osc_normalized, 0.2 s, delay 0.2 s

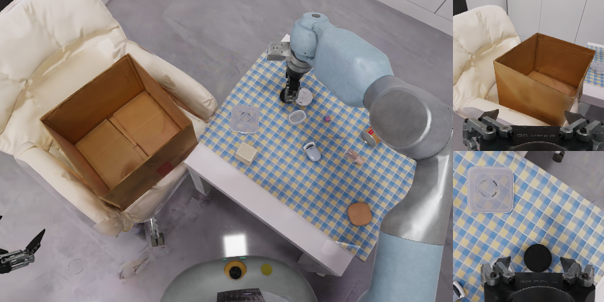R 638 -211 71, 5 2 -100, 98 -17 5, 81. L 294 454 257, 75 -32 -59, -38 -93 2, 104. Camera 171 18 1075, 28 -3 -96, -10 -99 0

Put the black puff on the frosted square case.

[0.011, -0.013, -0.022, -0.026, 0.007, 0.003, -0.54, 0.000, 0.000, 0.000, 0.000, 0.000, 0.000, -1.00]
